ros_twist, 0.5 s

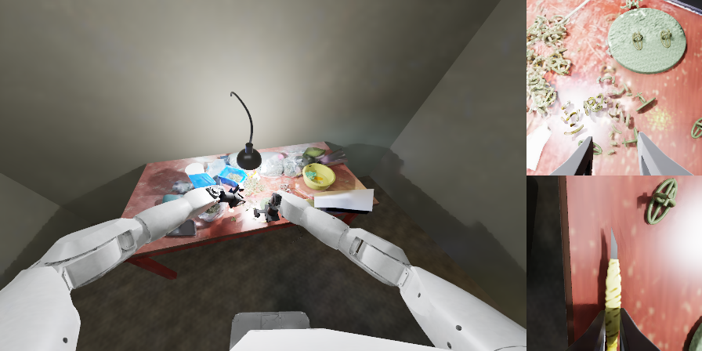R 579 18 19, -5 24 -97, 98 18 0, 10. L 672 168 95, 31 -65 -69, -91 -42 -2, 31. Base. Camera 158 58 839, 70 -2 -72, -2 -100 1

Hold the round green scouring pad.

right_twist: {linear: {x: 0.011, y: 0.001, z: -0.009}, angular: {x: 0.00, y: -0.02, z: -0.01}}
right_gripper: {position: 0.030}
left_twist: {linear: {x: -0.004, y: -0.010, z: -0.001}, angular: {x: -0.01, y: 0.00, z: -0.01}}
left_gripper: {position: 0.032}
cmd_vel: {linear: {x: 0.000, y: 0.000}, angular: {z: 0.000}}
